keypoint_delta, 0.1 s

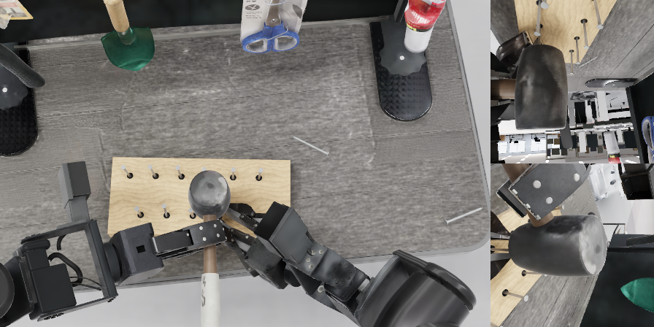R -25 1059 249, -72 47 52, 59 0 81, 15. L -45 998 215, 90 32 31, 33 -95 2, 21. Camera 1112, 0 96 30, 100 0 0

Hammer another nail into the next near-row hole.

R519486500507524484509520494 L497511494492530497505489497
